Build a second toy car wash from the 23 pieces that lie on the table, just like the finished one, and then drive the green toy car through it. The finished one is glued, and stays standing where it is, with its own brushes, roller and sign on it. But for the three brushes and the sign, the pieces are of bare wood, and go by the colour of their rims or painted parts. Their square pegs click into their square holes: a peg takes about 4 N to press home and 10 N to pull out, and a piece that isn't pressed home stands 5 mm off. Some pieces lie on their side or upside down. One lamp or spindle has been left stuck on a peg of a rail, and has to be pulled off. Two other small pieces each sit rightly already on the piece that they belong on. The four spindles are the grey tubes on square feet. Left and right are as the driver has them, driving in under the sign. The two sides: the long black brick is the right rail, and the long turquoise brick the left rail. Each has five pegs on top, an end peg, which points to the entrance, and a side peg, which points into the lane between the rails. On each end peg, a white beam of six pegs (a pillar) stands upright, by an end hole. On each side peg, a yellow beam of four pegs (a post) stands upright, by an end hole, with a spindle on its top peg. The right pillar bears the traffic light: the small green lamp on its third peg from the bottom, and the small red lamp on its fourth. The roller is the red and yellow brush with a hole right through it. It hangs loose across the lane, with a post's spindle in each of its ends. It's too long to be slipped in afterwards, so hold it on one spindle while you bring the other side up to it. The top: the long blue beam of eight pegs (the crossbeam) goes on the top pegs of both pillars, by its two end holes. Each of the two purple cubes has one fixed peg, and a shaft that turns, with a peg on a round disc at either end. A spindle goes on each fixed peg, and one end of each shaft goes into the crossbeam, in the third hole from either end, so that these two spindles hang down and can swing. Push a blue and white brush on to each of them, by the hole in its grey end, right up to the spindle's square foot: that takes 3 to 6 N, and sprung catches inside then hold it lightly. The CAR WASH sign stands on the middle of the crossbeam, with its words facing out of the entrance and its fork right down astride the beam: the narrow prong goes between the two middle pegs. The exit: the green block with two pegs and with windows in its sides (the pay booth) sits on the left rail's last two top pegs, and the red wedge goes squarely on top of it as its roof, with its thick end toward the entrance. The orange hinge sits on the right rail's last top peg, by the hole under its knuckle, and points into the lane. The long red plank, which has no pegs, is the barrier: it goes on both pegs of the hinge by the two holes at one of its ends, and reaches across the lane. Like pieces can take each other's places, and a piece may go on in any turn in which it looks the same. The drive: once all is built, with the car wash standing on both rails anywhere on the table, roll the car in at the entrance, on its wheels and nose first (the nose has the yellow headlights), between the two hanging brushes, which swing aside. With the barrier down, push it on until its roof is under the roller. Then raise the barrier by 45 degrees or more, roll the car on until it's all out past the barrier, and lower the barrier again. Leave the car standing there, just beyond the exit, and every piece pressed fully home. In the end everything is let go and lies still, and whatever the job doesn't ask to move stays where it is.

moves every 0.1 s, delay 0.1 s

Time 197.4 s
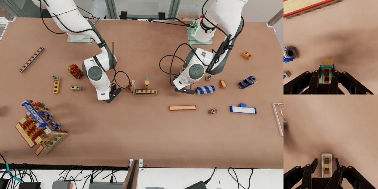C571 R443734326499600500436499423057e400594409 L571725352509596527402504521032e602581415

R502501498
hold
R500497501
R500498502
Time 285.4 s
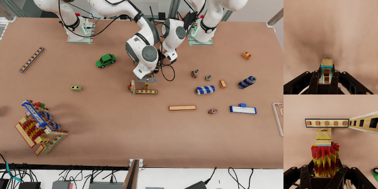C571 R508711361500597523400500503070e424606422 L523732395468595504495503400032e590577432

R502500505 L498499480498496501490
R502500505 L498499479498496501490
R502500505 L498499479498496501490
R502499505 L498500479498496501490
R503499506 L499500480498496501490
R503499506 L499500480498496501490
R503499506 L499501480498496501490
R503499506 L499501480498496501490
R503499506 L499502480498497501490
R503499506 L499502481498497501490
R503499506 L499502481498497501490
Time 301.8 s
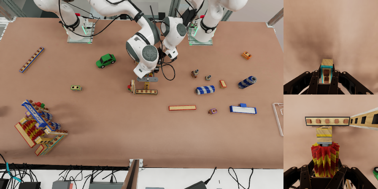C571 R508711363501597524400500503070e424606423 L523731397467595502498501400032e590576433

L498502495
L497502494
L497502493
L497502492
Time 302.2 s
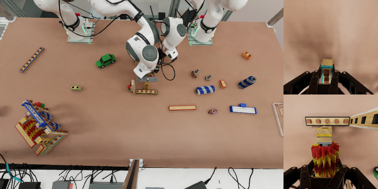C571 R508711363501597524400500503070e424606423 L523731396467595502497501400032e590576433

L497502491
L497502489
L497502488
L496502487
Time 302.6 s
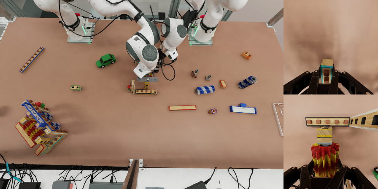C571 R509711362501597524400500503070e424606423 L524731395468595503496501400032e591577433

L496502485
L496501484
L496501483500497500490
R500499502 L495501483499497500490
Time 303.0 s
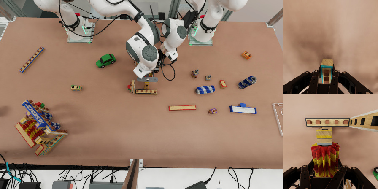C571 R508711362501597523400500503070e424606423 L524731395468595504495502400032e591577432

R501499503 L495502482499496500490
R501499503 L496502482499496500490
R501499503 L496502481499496500490
R501499503 L496502480499496500490
R501500504 L496503480499496500490
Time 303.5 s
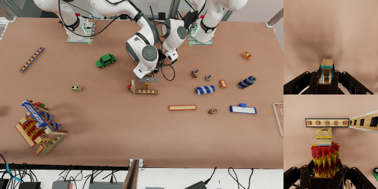C571 R508711362500597523400500503070e424606423 L524731394467594504494502400032e591577432

R502500504 L496503481499496499490
R502500504 L496504481499496499490
R502499504 L496504481499496499490
R502499505 L496505482498495500490
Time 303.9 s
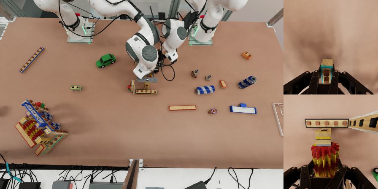C571 R508711361500597523400500503070e424606423 L524731394468595505494503400032e591577432

R503499505 L496505482498495500490
R503499505 L496506482498495500490
R503499505 L496506482498495500490
R503499505 L496507482498495500490
R503499505 L496507482498495500490
R503499505 L496507482498495500490
R503499505 L496506482498495500490
R503498505 L497506482498495500490
R503498505 L497506482498495500490
R503498505 L497506482498495500490
R503498505 L497506482498495500490
R503498505 L497506482498495500490
R503498505 L497506482498495500490
R503498505 L497505486498495500490
R503498505 L497504490498495500490
R503498505 L497503494498495500490
R503498505 L497502498498495500490
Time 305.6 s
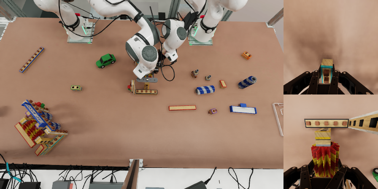C571 R508711361500597523400499503070e424606423 L523731394468594505494503400032e591577432

R503498505 L498501501498496500490
R502498504 L499500503498496499490
R502498502 L500500500497497499490
R501498500 L501500501497496499490
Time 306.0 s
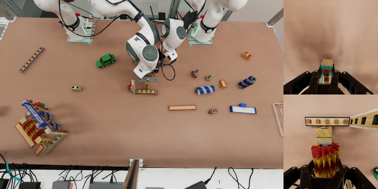C571 R508711363500597524400499502070e424606423 L523731396467594505495504400032e590577432

R500498499 L502499503497496499490
R500498498 L502499504497496499490
R500498498 L503500505498497499490
R500498498 L504500505498497499490
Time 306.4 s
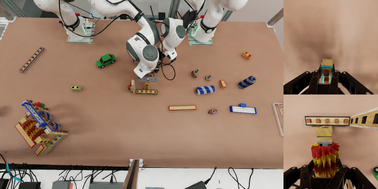C571 R508711363500597524400499502070e424606423 L522731397467594504496503400032e590577432

R500498498 L504501507498498499490
R499499497 L505501508498498499490
R499500497 L505501506497499499490
R498500498 L505501504497499499490
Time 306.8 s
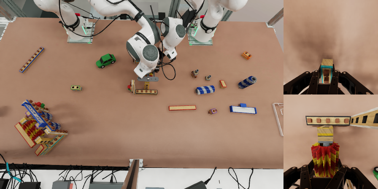C571 R509711363500597524400500502070e424606423 L522731399467594504497504400032e590577433

R498500498 L505501502497499499490
R499500498 L505501501
L505501500
L505501500
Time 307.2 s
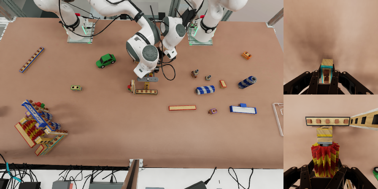C571 R508710363500597524400500503070e424606423 L522731399467594503497503400032e590577433

L504501501
L503501501
hold
hold
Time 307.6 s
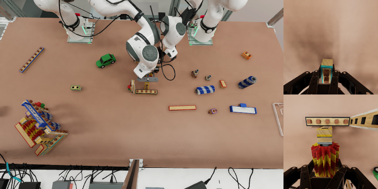C571 R508710363500597524400500503070e424606423 L523732399468595502498501400032e590577433

hold
hold
hold
hold
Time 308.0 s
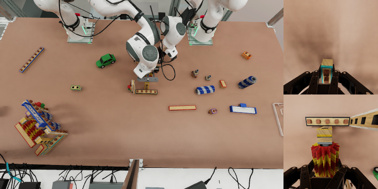C571 R508710363500597524400500503070e424606423 L523732399468595502498501400032e590577433

hold
L499501500
R500499500 L500501499
L500502498
R500498500 L500503498
L500503498
L499504498
L499504498
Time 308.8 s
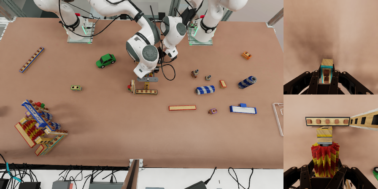C571 R509710363500597524400500503070e424606423 L524732399468595501498501400032e590577433

L498504498
L498504497
L498504497
L498504497
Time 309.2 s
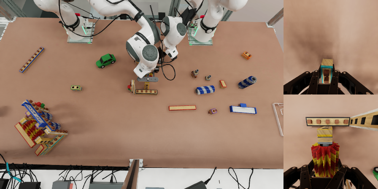C571 R509710362501597524400500503070e424606423 L524732398468595501498501400032e590577433

L497504497
L497504497
L497503496
L497503496
L497502496
L498502496
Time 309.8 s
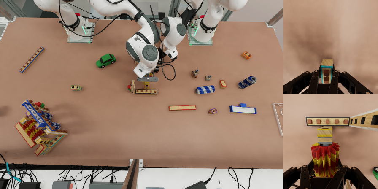C571 R509710363501597524400500503070e424606423 L524732398468595501498501400032e590577432

L498502496
L499502496
L499502496
L499501496
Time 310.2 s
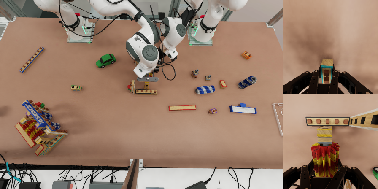C571 R509710363501597524400500503070e424606423 L523732397467595501499501400032e590577432

L500501496
L500501496
L500501497
L499501498
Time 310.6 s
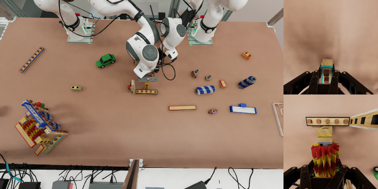C571 R509710363501597524400500503070e424606423 L523732396467595501498500400032e590577432

L499501498
L499502498
L499502498
L499502499
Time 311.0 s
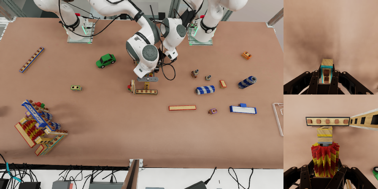C571 R509710363501597524400500503070e424606423 L523732396467595501498500400032e590577431

hold
hold
hold
hold
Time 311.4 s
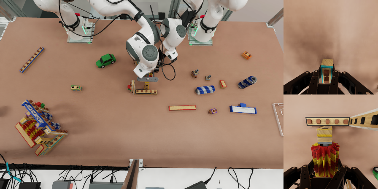C571 R508710362500597524400500503070e424606423 L523732395467595501497500400032e590578431

hold
L500501502
L500501502
hold
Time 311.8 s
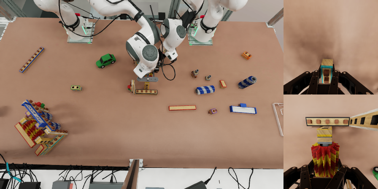C571 R508710362500597524400500503070e424606423 L523732395467595502498501400032e590578431

hold
L500501500
hold
L500501498
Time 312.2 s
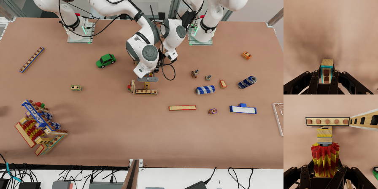C571 R508710362500597524400500503070e424606423 L523733395468595502498501400032e590578431

L500501498
L500501497
L500501496
L500500494
L500500492
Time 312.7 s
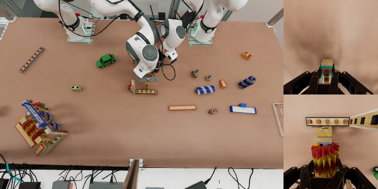C571 R508710362500597524400500503070e424606423 L523733395468595502497501400032e589578431

L500499491
L500499490
L499498490
L499498491
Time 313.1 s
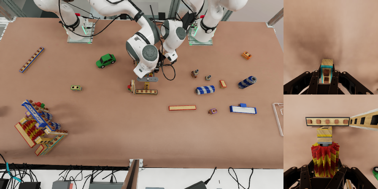C571 R508710362500597524400500503070e424606423 L523733393468595502498501400032e589578430

L499497492
L499497493
L498497493
L498497494
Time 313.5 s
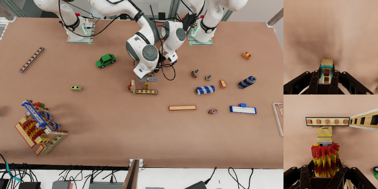C571 R508710362500597524400500503070e424606423 L524734391468595502498501400032e589579430

L498497494
L498497495
L498497496
L498497497
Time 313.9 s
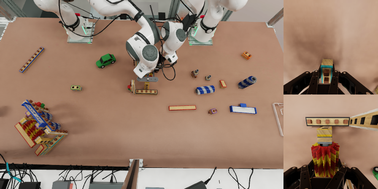C571 R508710362500597524400500503070e424606423 L523734390468595502498501400032e589579429

L498498497
L498498498
L498499499
hold
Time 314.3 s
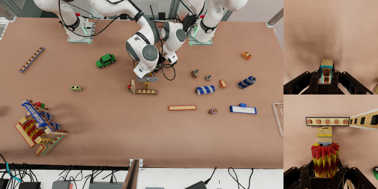C571 R508710362500597524400500503070e424606423 L523734390468595502498501400032e589579429

L500500500
L500501500
hold
L500501500
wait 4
R500502500
R500504500
R500506500
R500507500
R500507499500500500519 L500500500500500500518
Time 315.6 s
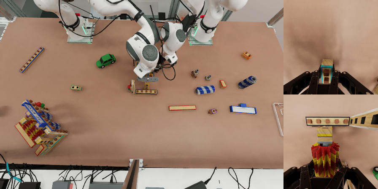C571 R508710363500597524400500503070e424606423 L523734389468595502498501400032e589579429

R500507499499500500519 L500500500500500500518
R500506498499500500519 L500500500500500500518
R500506498499500500515 L500500500500500500512
R500506498
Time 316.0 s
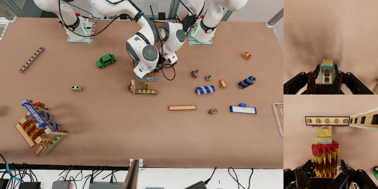C571 R508710363500597525400500503088e424606423 L523734389468595502498501400050e589579429

R500506498
R501505498
R501504499
R501503499
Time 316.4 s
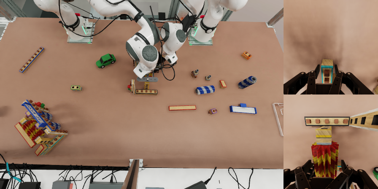C571 R508711363500597524400500503088e424606423 L523734389468595502498501400050e589579429

R501502499
hold
hold
R500483495 L506484500
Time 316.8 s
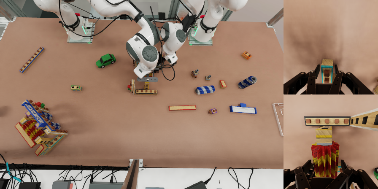C571 R509712363501597524400500503088e424605423 L523734389468595502498501400050e590578430

R500466490 L511468500
R491445488500501500500 L514445500
R480429487 L518426503
R463427481501503501500 L519414508
R467446486502503501500 L519432513
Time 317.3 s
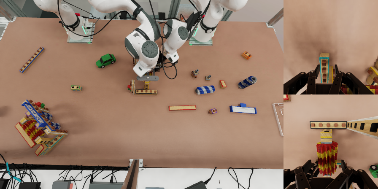C571 R507697358501598522400501503088e421602423 L523719385466594501497500400050e597573437

R457455483502503501500 L518434516
R454470485502502501500 L519445512501501497500
R450476485502502501500 L518449506501503496500
R449478486 L518450500501504497500
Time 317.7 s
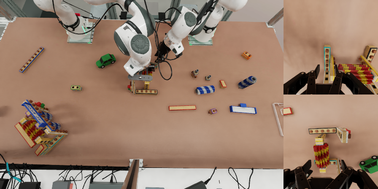C571 R497686351502598521400500508088e416595423 L524701387466594502495500400050e609566448

R459481492503500500500 L518463499500502497500
R458485494503499500469 L521469490500504497500
R455488495503499500469 L525474481500506496500
R450490493502499500470 L528476473500509496500
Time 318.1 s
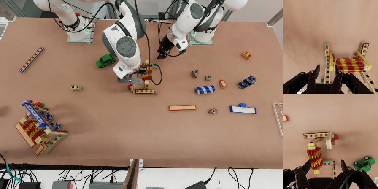C571 R486683346502598522401500510072e411591422 L527691385466594504491500400050e616564454

R457491496502499500486 L524480476500508496500
R456491496 L526485473500509497500
R455492495502500499500 L529489472500510496500
R451493493 L533491468500511496500
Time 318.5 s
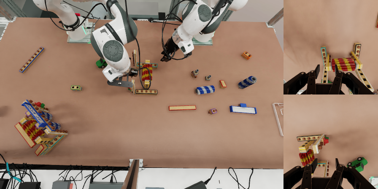C571 R474682342501597523401499512058e407587422 L533685376467594506482500402050e618563453

R459494495 L529494473500509496500
R457494495500500498500 L531496473500509496500
R456494496 L534499473500510496500
R451494496500500499500 L538499470500512495500
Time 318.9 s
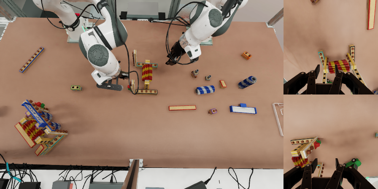C571 R463682338502597523401499514058e402584422 L541683368468594508474499404050e619564452

R459494499 L533500475501509495500
R458494499 L536499477501509495500
R456494499501500498500 L539499479501510496500
R451494498 L545498479501512496500
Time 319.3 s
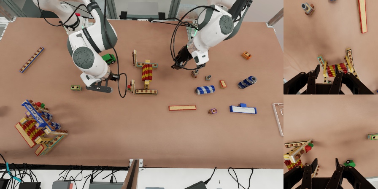C571 R451682336502597523401498515058e398581423 L550681361469594511465499406050e620564449

R459494499 L539499483501509496500
R457493500500500498500 L542498486501509495500
R456493501 L544498490501510495500
R452494502500500498500 L550498491501512495500
